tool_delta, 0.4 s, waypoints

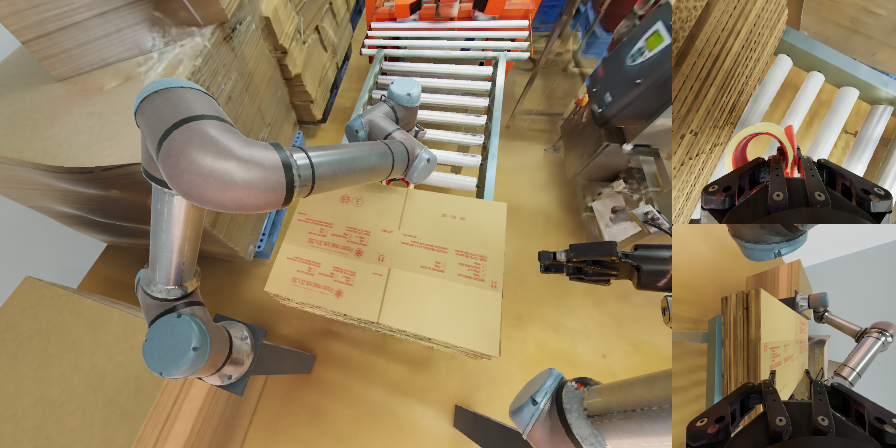R 323 546 183, -85 45 28, -44 -89 11, 46. L 88 736 568, -2 100 1, -15 -1 99, 22. Camera 1604, -13 87 47, 99 14 0

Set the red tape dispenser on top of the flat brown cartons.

R500500500500500500499 L500507387500499500478
